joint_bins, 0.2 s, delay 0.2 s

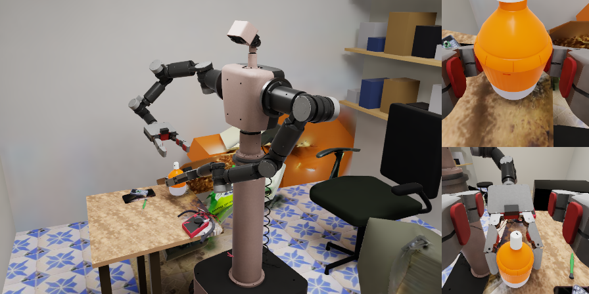R joints -18 34 -29 -56 8 -84 48, 264 -245 240, 2 98 -22, 100 -2 -2, 106. L joints -98 -116 146 -41 121 -22 -104, 264 -266 69, 8 -87 -50, -100 -8 -3, 73. Torso joints 55. Base. Camera 1028 1384 912, -50 -80 -34, -85 53 0

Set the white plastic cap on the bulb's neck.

128 128 128 128 128 128 128 255 125 128 131 128 131 126 121 254 128 128 128 128
